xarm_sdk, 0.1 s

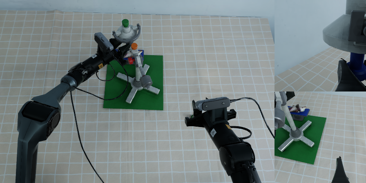R 297 -241 231, 80 17 -58, 20 -98 0, 37. L 580 3 149, 64 -77 0, -77 -64 -1, 26. Camera 32 -47 927, 40 1 -92, 3 -100 0
right.set_servo_cartesian([296.8, -240.8, 231.3, 179.9, -54.5, 11.9])
right.set_gripper_position(317)
left.set_servo_cartesian([580.4, 3.0, 148.8, -59.4, -89.4, -170.6])
left.set_gripper_position(223)

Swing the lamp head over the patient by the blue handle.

right.set_servo_cartesian([296.8, -240.7, 231.6, 179.8, -54.5, 12.0])
right.set_gripper_position(324)
left.set_servo_cartesian([581.2, 4.2, 148.2, -59.4, -89.4, -170.5])
left.set_gripper_position(410)
